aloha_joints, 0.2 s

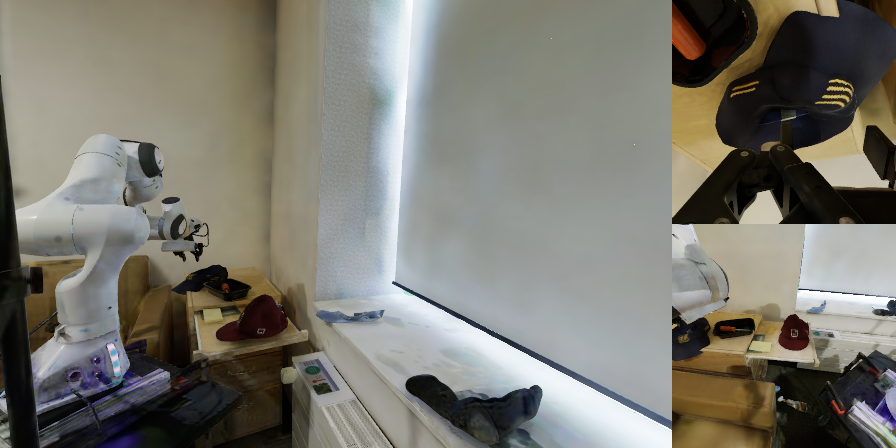R joints 47 47 -10 -94 13 173 -3, 658 482 191, 46 28 -84, -52 86 0, 57. Camera -380 -821 555, 88 46 -12, 46 -89 2
[0.813, 0.821, -0.181, -1.632, 0.219, 3.012, -0.056, 0.62]

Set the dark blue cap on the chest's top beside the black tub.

[0.813, 0.835, -0.182, -1.620, 0.226, 3.014, -0.058, 0.62]
